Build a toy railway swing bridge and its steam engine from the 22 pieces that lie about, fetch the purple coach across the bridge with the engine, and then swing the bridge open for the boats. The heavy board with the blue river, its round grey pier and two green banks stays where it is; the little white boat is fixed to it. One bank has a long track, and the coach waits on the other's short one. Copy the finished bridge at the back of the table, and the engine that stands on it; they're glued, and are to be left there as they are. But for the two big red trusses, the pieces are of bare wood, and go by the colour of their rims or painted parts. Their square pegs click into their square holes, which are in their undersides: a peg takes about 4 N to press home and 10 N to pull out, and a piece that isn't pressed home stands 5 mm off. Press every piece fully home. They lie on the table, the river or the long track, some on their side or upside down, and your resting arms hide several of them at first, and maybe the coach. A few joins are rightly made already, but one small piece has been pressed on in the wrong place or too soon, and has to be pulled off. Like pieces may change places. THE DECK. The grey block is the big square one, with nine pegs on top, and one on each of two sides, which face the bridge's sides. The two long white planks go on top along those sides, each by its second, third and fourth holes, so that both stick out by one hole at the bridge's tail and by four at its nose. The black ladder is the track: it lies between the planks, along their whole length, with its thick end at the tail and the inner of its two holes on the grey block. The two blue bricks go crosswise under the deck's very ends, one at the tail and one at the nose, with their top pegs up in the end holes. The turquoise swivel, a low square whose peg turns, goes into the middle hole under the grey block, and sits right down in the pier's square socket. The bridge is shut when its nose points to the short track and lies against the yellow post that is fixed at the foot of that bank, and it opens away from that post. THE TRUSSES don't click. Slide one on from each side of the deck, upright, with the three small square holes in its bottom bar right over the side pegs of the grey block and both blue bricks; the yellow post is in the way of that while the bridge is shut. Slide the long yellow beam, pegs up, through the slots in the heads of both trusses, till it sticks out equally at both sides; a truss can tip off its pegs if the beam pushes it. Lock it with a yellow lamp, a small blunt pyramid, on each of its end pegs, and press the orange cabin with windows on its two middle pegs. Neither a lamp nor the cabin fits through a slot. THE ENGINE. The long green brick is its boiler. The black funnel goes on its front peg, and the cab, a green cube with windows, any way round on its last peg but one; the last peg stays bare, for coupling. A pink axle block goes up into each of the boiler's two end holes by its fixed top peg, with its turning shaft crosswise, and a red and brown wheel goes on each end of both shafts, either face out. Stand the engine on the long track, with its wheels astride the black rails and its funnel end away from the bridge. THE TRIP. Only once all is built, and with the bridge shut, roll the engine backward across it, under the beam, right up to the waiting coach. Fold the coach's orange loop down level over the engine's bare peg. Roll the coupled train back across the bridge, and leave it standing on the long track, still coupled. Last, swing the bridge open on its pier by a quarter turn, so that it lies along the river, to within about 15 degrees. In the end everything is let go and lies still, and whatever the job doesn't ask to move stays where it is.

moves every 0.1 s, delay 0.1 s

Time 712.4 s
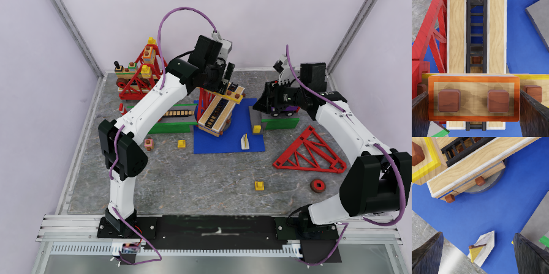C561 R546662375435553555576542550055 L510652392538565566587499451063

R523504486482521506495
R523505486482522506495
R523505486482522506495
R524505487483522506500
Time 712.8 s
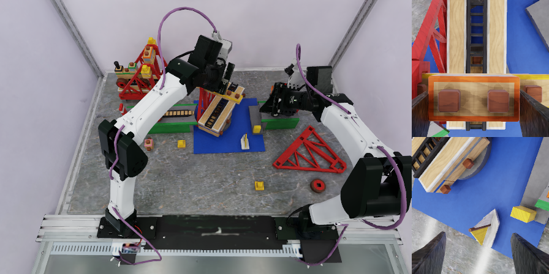C561 R553666372444560557581553524051 L510652392538565566587499451063

R524505487483522506500
R523505486483523506500
R523505486484523506500
R522505486484523506500
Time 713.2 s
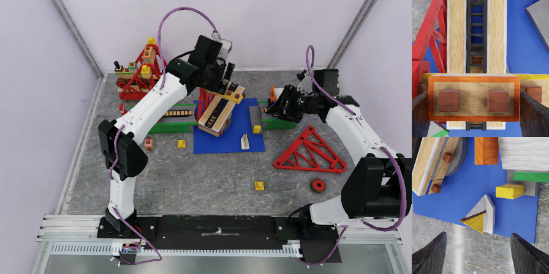C561 R560670370453568556580560496050 L510652392538565566587499451063

R523505486484523506500
R523505487484523506500
R523506486485524506494
R522508485485524506494
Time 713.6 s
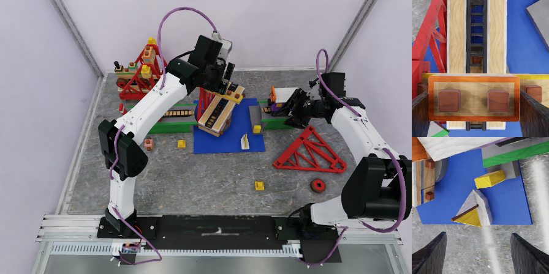C561 R567673368461574555573561469049 L510652392538565566587499451063

R522509485485524505494
R522507486485524505500
R523506487486525505500
R523507486485525505500
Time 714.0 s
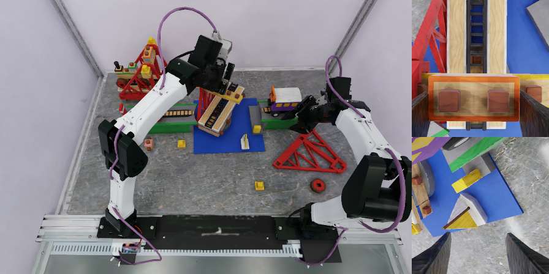C561 R573677365469580551559558444043 L510652392538565566587499451063

R523509485485525505500
R522510485485525505500
R522512484484525505500
R522513484484526505500
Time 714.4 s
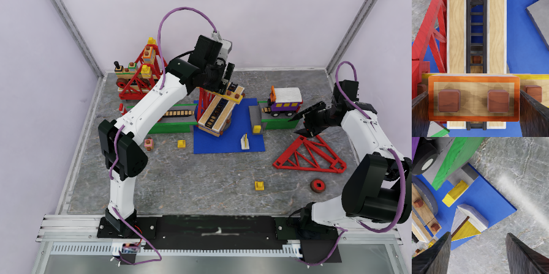C561 R580679363477585547540552425043 L510652392537565566587499451063

R523514484484526504500
R523516484483526504500
R523518483483526504500
R523518483483526504500
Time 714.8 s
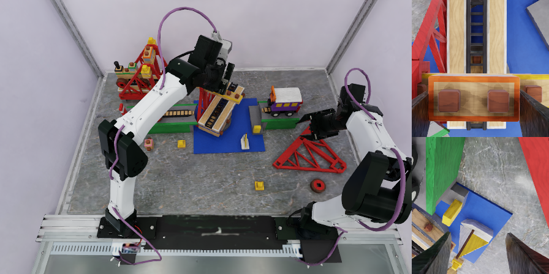C561 R587683361484590541518543412043 L510652392537565566587499451063

R522517483484527504500
R522516483484527503500
R522517482483527503500
R523517481483527503500
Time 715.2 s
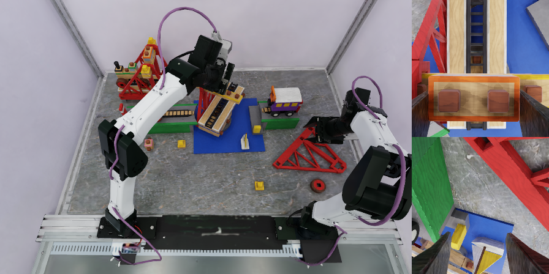C561 R594687358490594533493532406043 L510652392537565566587499451063

R523517481483527503500
R524514482484527502500
R523513483485527501500
R524512483485527501500
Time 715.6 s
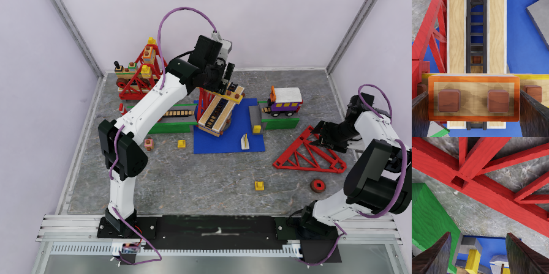C561 R601692355494597522468519407043 L510652392537565566587499451063

R523510484486526500500
R521508486487524500500
R519505488488520499500
R513500491491514499500
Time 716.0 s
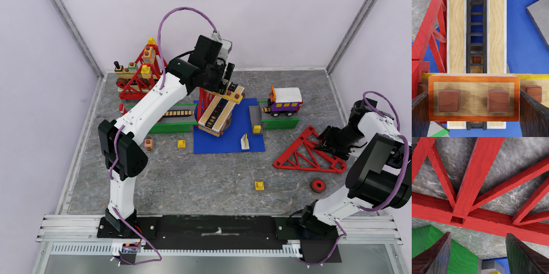C561 R607697351496599511446508416043 L510652392537565566587499451063

R512499492492511498500
R510499491493510498500
R511499491493510499500
R512500491493511499500
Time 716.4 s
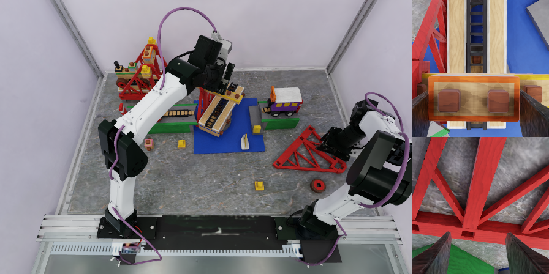C561 R610699351498600508437505422043 L510652392537565566587499451063

R512500491492511499500
R510499491493509499500
R507498492494506499500
R505496492495504499500
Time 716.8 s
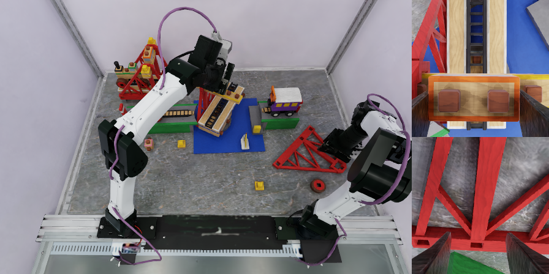C561 R612700350499600504431502428043 L510652392537565566587499451063

R504496493495502499500
R503496493496502499500
R503496493496501499500
R503495493496501499500
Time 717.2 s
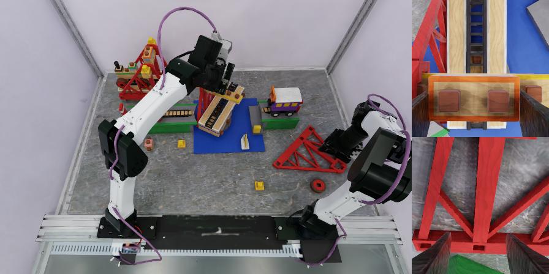C561 R613700350499600503429502429043 L510652392537565566587499451063

R502495494496501500500
R502497496
R500499497
R499501497
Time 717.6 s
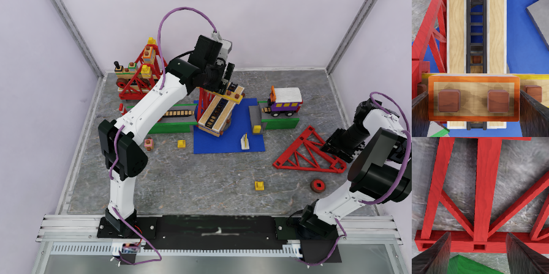C561 R614699349500600501429501430043 L510652392537565566587499451063

R499501499
hold
hold
hold
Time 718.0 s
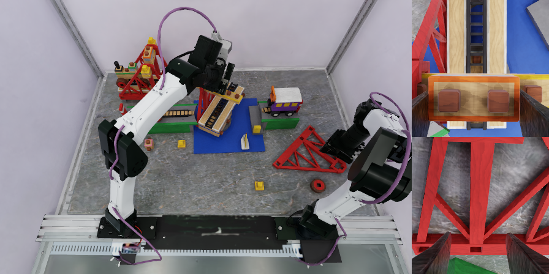C561 R614699348499600499428499430043 L510652392537566566587499451063

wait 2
R500508500
R500515499
R500520498501501499500
R499520497
R499518497
R500516498
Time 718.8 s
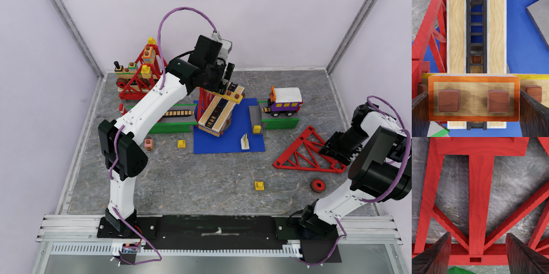C561 R613703348499600499428499431043 L510652392537565566587499451063

R499516498
R498516496
R499515497
R499515496
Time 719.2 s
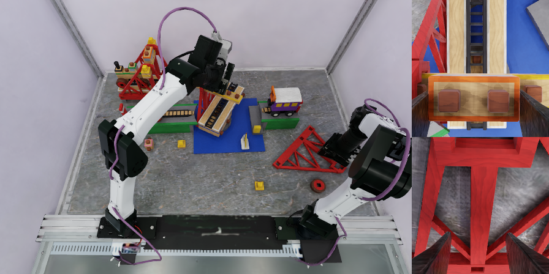C561 R614706348500600500428500431043 L510652392537565566587499451063

R498514496
R498512496
R498509496
R498507496
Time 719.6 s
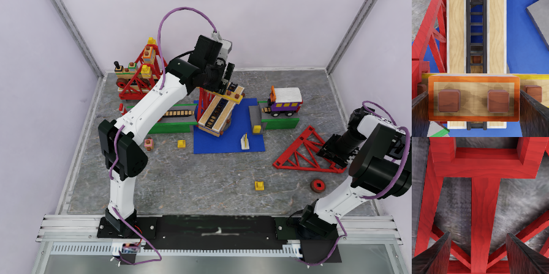C561 R614708348500600500428500431043 L510652392537566566587499451063

R498506495
R497506495
R498505495
R499503497
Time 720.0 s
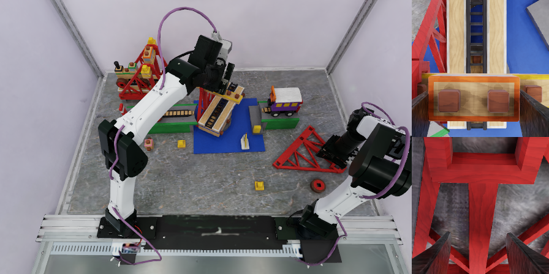C561 R613709348500600500428499431043 L510652392537566566587499451063

hold
hold
hold
hold
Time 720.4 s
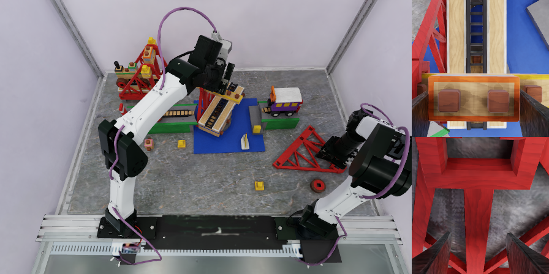C561 R613710347500600499428499431043 L510652392537566566587499451063

R500499501
R501499502
R501499502500499500463
R501499502500499500463
R501499502501499500475
R501499503501499500491
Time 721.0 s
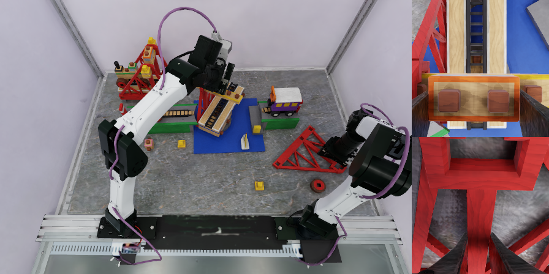C561 R614710347500600500428500431015 L510652392537566566587499451063

R501499502501499500491
R500499502500499500491
hold
R500499502
R501499502
R501498503
R501499503
R501498502
R500499501
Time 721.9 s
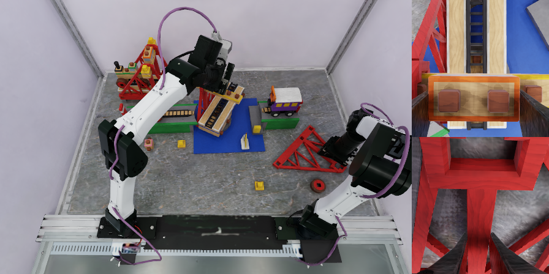C561 R614710348500600500428500430016 L510652392537566566587499451063

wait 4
R499483499
R497468497500500501490
R491462488499499505490
R483461479498499509490
R474464470497498513490
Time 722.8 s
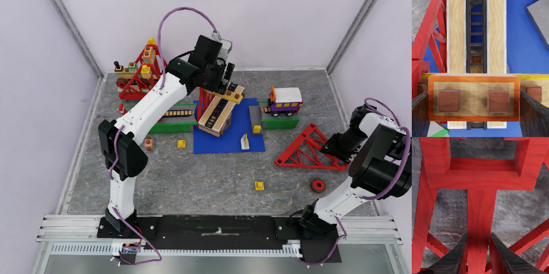C561 R614704348500600499428500430016 L510652392537566566587499451063

R468468467497497516490
R465467470499496517490
R464465473501495517490
R463463476503494517490
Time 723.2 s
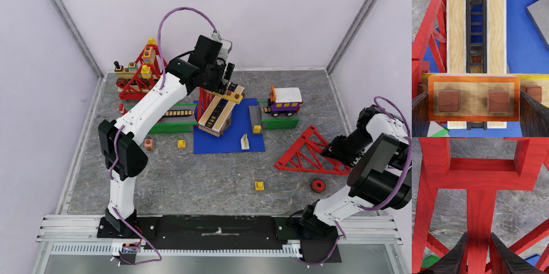C561 R609696340491599496431491429016 L510652392537566566587499451063

R462462478505493517490
R462460482508492517490
R463458486511490516490
R463457491515488515490
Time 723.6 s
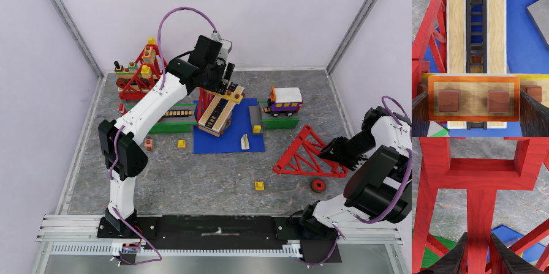C561 R601687335480598499437487424016 L510652392537566566587499451063

R463456495517486514490
R465456499520485512490
R466456502522484510490
R469458505524483508490
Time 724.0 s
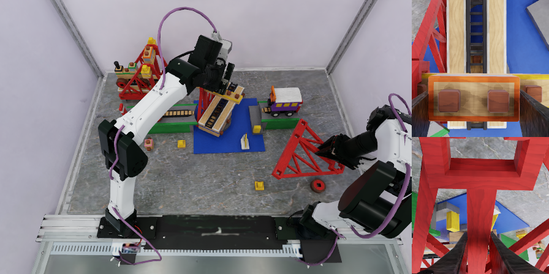C561 R594677334472595511448494415016 L510652392537566566587499451063

R471460507525482506490
R473462509525481505490
R474463511526481503490
R476463513527481502490
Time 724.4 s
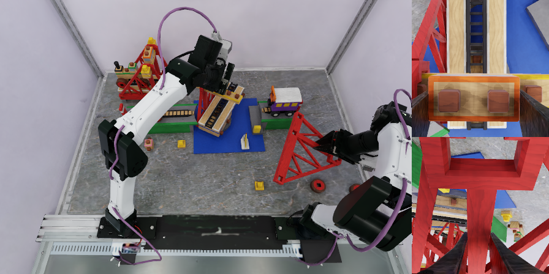C561 R589668336468592525462512408016 L510652392537566566587499451063

R477463513528481500490
R479463515529481499490
R480464516529481498490
R481464517529481497490
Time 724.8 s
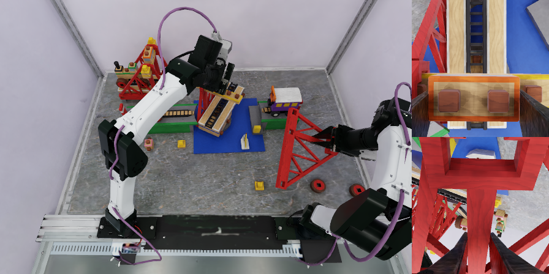C561 R585661338466586537478531408016 L510652392537566566587499451063

R482463517530481497490
R483463517530481496490
R483462516531480495490
R482461516531480494490
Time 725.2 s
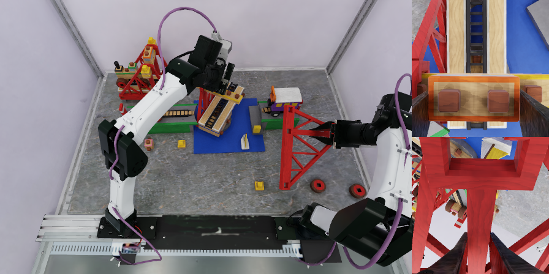C561 R582654341464580549495550414016 L510652392537566566587499451063

R482461516531480494490
R482460516532480493490
R483460515532480493490
R483460515532480492490
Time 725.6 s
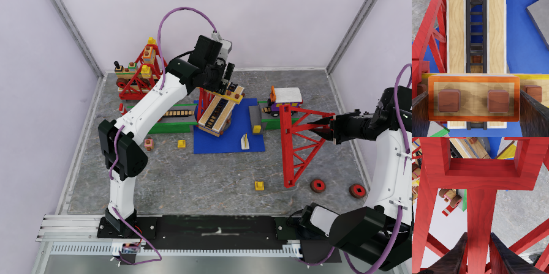C561 R580648345462572559512567426016 L510652392537566566587499451063

R483459514533480492490
R482458514533480491490
R482457513533480491490
R481456512533480490490
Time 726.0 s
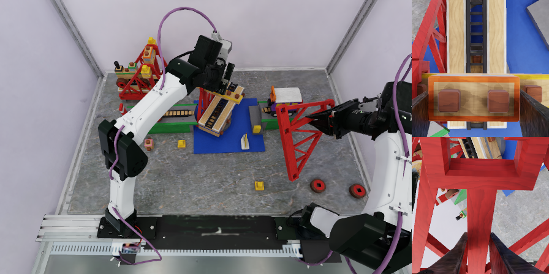C561 R577642348459562567529578445016 L510652392537566566587499451063

R481456512534480490490
R481456511534480489490
R481456510535480489490
R481455509535480488490
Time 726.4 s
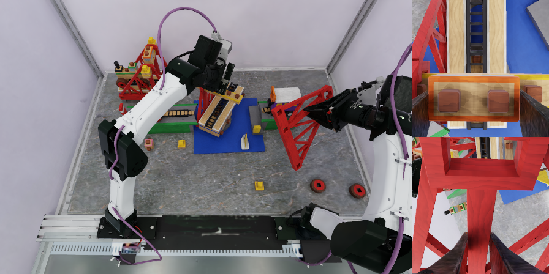C561 R574636351455552573543584467016 L510652392537566566587499451063

R481455508535480488490
R484461505529484491490
R487467503522488494490
R490473500517491497490
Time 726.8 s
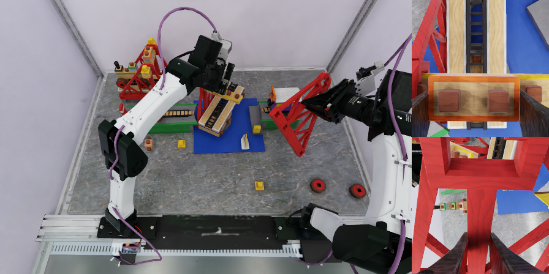C561 R571631354450542576554583490016 L510652392537566566587499451063

R490475499514492498490
R491477498513493499490
R491477498512493499490
R492479498511494500490
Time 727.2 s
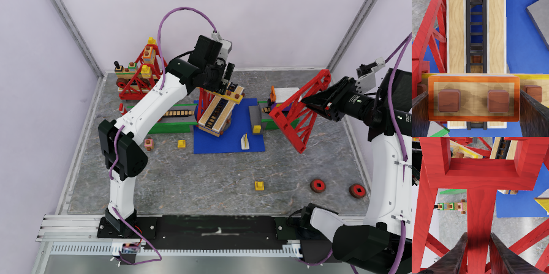C561 R571629354449539576556583495016 L510652392537566566587499451063

R494484499508495500490
R496491500505497500490
R499498501
R501502501
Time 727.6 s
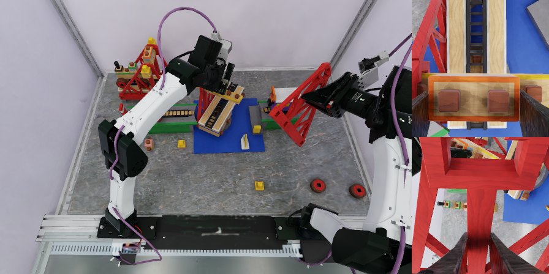C561 R569623353445532577556583506016 L510652392537566566587499451063

R502503501
R502504501
R502504501
R502504501
R502504501
R502504501
R502504501
R502504501
R501503501
R501503501
R501503501
R501503501
R501503501
R500503500
R500502500
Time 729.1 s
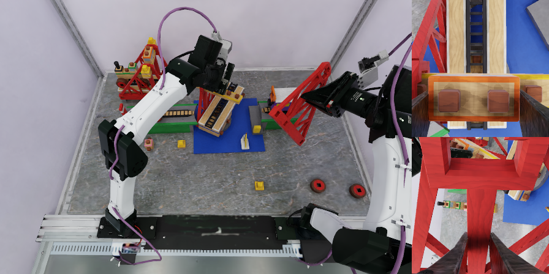C561 R569623354445532577556583506016 L510652392537566566587499451063

R497495502506497497490
R493489504512493493490
R490483506519490490490
R486477507524488488490
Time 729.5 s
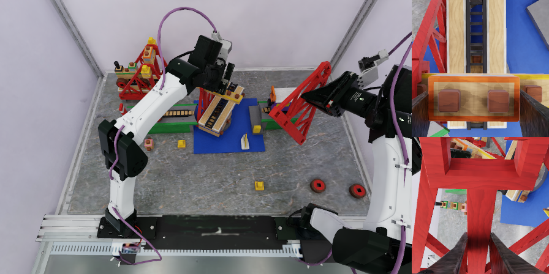C561 R568623354444531577558581509016 L510652392537566566587499451063

R485473508527486488490
R484471507529486487490
R483471507530485487490
R483471507530485487490
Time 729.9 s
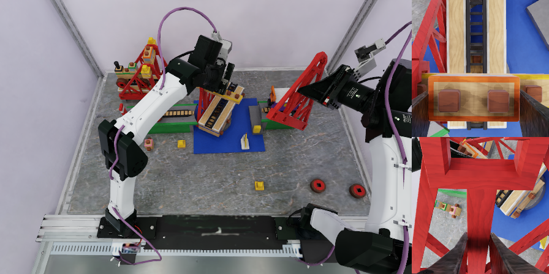C561 R565619356440522576565570531016 L510652392537566566587499451063

R483472507531485487490
R483474507531486487490
R482475508531487487490
R481477507531487487490
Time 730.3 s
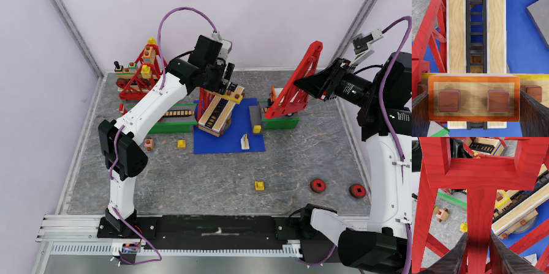C561 R561613359432511573566552554016 L510652392537566566587499451063

R481481509531487488490
R481484510531488488490
R480487511531488488490
R479488512532489488490
